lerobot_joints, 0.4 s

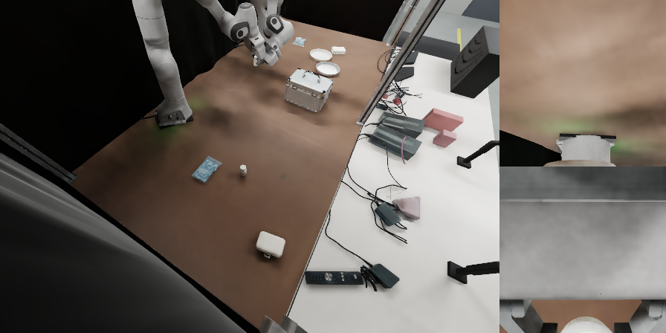R joints 4 4 4 -137 -2 157 48, 254 -44 222, 13 23 -96, 88 -48 0, 45. L joints -7 22 0 -121 -89 132 -2, 256 -38 189, -41 -74 -53, 88 -48 0, 32. Camera 865 -1144 872, -28 48 -83, 85 52 2
{"right_j1.pos": 3.9, "right_j2.pos": 4.3, "right_j3.pos": 4.1, "right_j4.pos": -137.0, "right_j5.pos": -1.6, "right_j6.pos": 156.9, "right_j7.pos": 47.6, "right_grip.pos": 58, "left_j1.pos": -6.9, "left_j2.pos": 21.5, "left_j3.pos": -0.3, "left_j4.pos": -120.6, "left_j5.pos": -89.1, "left_j6.pos": 131.9, "left_j7.pos": -1.6, "left_grip.pos": 40}

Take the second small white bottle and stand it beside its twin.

{"right_j1.pos": 3.9, "right_j2.pos": 4.9, "right_j3.pos": 4.1, "right_j4.pos": -136.8, "right_j5.pos": -1.5, "right_j6.pos": 157.4, "right_j7.pos": 47.6, "right_grip.pos": 42, "left_j1.pos": -6.9, "left_j2.pos": 21.5, "left_j3.pos": -0.4, "left_j4.pos": -120.6, "left_j5.pos": -89.1, "left_j6.pos": 132.0, "left_j7.pos": -1.6, "left_grip.pos": 34}
